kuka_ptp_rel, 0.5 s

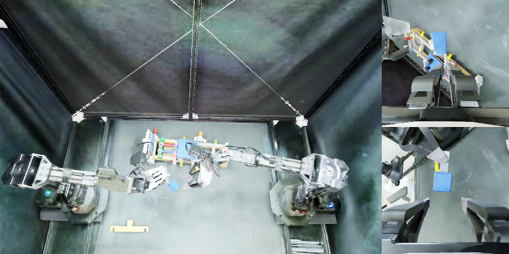R joints -20 1 23 65 37 -38, 42 16 208, -31 76 -57, 79 -13 -60, 49. L joints -4 -16 31 29 50 -131, 50 103 208, 34 -47 -82, -29 77 -56, 3. Camera -215 28 1236, 44 -2 -90, 1 -100 3

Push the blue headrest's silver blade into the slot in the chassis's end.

R: PTP_REL {A1 0.92, A2 0.73, A3 -1.84, A4 -0.20, A5 -1.19, A6 6.46}
R: GRIP(49.7)
L: PTP_REL {A1 -0.07, A2 0.04, A3 -0.05, A4 0.06, A5 0.08, A6 -0.02}
L: GRIP(0.0)
